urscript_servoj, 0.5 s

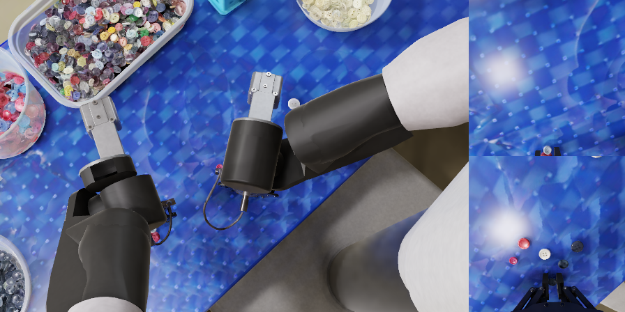R joints 17 -7 -66 -48 118 -25 -59, 236 61 12, 0 0 -100, -86 -50 0, 10. L joints -29 32 78 -68 -76 48 24, 308 202 28, 0 2 -100, -43 -90 -2, 18. Camera 140 196 953, 15 -17 -97, -73 -68 0
servoj([0.2960, -0.1210, -1.1481, -0.8314, 2.0564, -0.4428, -1.0383]) # right
rq_move(220) # right
servoj([-0.5109, 0.5567, 1.3595, -1.1814, -1.3341, 0.8403, 0.4169]) # left
rq_move(190) # left

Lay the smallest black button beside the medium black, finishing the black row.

servoj([0.2981, -0.1268, -1.1474, -0.8231, 2.0565, -0.4410, -1.0370]) # right
rq_move(166) # right
servoj([-0.5122, 0.5415, 1.3707, -1.1484, -1.3213, 0.8244, 0.3965]) # left
rq_move(194) # left
